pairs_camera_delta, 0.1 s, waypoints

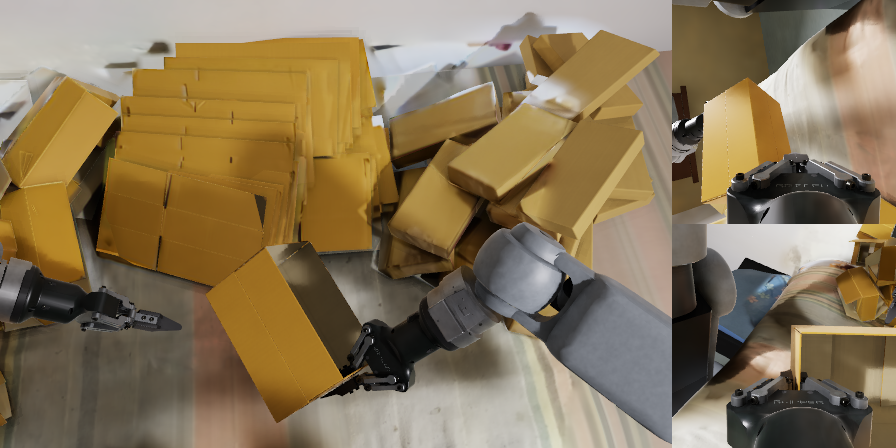R -13 215 803, -74 55 38, -51 -83 21, 3. L -210 135 822, 86 29 43, -51 30 81, 0. Camera 995, 0 -47 -88

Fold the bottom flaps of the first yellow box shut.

R: position x=-3 y=+7 z=+6 rotation rx=+2.9 ry=+1.6 rz=-4.6 grip=-3 | L: position x=-14 y=+0 z=+11 rotation rx=+0.4 ry=-3.1 rz=+4.5
